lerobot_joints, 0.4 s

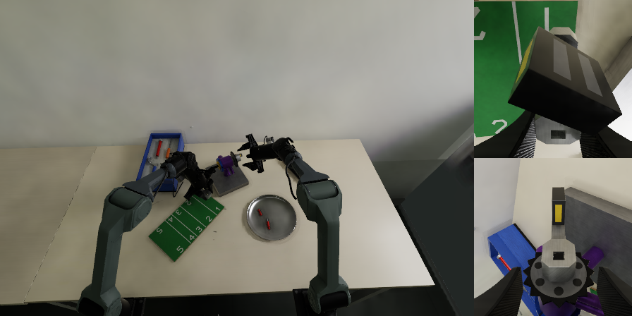R joints 9 128 -98 55 40 29, 529 -104 137, 44 61 -66, -65 -30 -70, 60. L joints -25 133 -102 -17 62 -66, 401 52 58, -6 -27 -96, 75 -65 14, 32. Camera -111 -55 895, 64 -2 -77, -4 -100 0
{"right_j1.pos": 9.0, "right_j2.pos": 128.0, "right_j3.pos": -97.6, "right_j4.pos": 55.2, "right_j5.pos": 40.4, "right_j6.pos": 28.8, "right_grip.pos": 61, "left_j1.pos": -24.7, "left_j2.pos": 133.2, "left_j3.pos": -102.5, "left_j4.pos": -17.4, "left_j5.pos": 61.8, "left_j6.pos": -65.8, "left_grip.pos": 32}

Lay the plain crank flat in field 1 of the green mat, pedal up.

{"right_j1.pos": 9.0, "right_j2.pos": 128.0, "right_j3.pos": -97.6, "right_j4.pos": 55.2, "right_j5.pos": 40.4, "right_j6.pos": 28.8, "right_grip.pos": 60, "left_j1.pos": -24.8, "left_j2.pos": 135.8, "left_j3.pos": -104.0, "left_j4.pos": -17.7, "left_j5.pos": 64.0, "left_j6.pos": -65.9, "left_grip.pos": 0}
